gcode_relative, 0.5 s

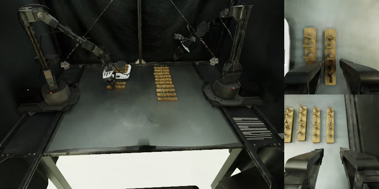R 363 -251 89, 2 64 -77, 100 -3 0, 27. L 126 174 24, -1 -29 -96, -100 2 0, 27. Camera -696 24 588, 79 -3 -62, -4 -100 -1

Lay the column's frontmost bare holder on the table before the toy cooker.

T1 G91 G1 X0.0 Y0.0 Z0.0 A0.0 B0.0 C0.0 S26.8
T2 G91 G1 X-21.7 Y-50.4 Z26.5 A-0.1 B0.1 C-0.1 S26.3
